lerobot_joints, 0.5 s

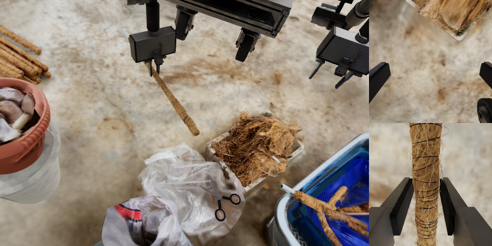R joints 145 -79 -145 -63 49 87 -7, 527 -148 153, 9 12 -99, 73 -69 -2, 22. L joints -112 -88 104 -111 -9 132 -17, 470 410 330, 0 0 -100, -2 -100 0, 82. Camera 1187 74 878, -56 -5 -83, -31 94 16
{"right_j1.pos": 144.7, "right_j2.pos": -79.1, "right_j3.pos": -145.3, "right_j4.pos": -63.5, "right_j5.pos": 49.3, "right_j6.pos": 86.6, "right_j7.pos": -6.7, "right_grip.pos": 27, "left_j1.pos": -112.2, "left_j2.pos": -87.8, "left_j3.pos": 103.6, "left_j4.pos": -111.2, "left_j5.pos": -9.4, "left_j6.pos": 132.1, "left_j7.pos": -17.1, "left_grip.pos": 100}

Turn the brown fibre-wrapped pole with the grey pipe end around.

{"right_j1.pos": 142.9, "right_j2.pos": -75.9, "right_j3.pos": -147.1, "right_j4.pos": -68.0, "right_j5.pos": 49.9, "right_j6.pos": 86.8, "right_j7.pos": -26.1, "right_grip.pos": 0, "left_j1.pos": -112.2, "left_j2.pos": -87.8, "left_j3.pos": 103.6, "left_j4.pos": -111.2, "left_j5.pos": -9.4, "left_j6.pos": 132.1, "left_j7.pos": -17.1, "left_grip.pos": 100}
